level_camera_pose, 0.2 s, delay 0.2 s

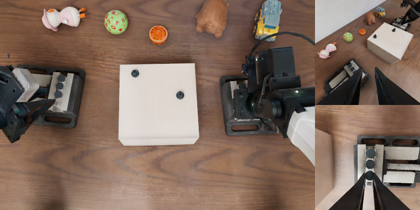R 210 635 186, -1 95 30, 100 0 4, 15. L -223 509 158, 60 62 50, 64 0 -77, 26. Camera 712, -1 96 27, 100 1 0
R553659296499595530600500504015 L444627290560562550564500423026

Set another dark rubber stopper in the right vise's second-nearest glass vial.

R552659296499595530600500504027 L444627290560562550564500423027
